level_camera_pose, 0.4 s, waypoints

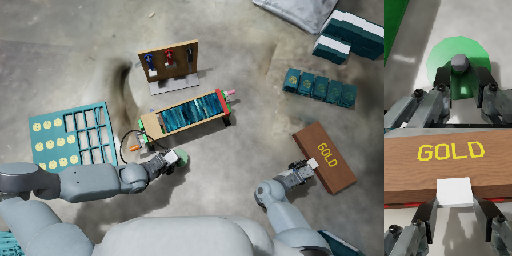R 493 1271 138, 72 57 39, 47 0 -88, 40. L -58 1265 168, 47 82 34, 59 0 -81, 19. Camera 1329, 0 97 23, 100 0 0
R623818284572557539547500412040 L485816292547582534559500419019

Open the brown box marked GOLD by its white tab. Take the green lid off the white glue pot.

R623818284572557539547500412033 L485816292546582534559500419013
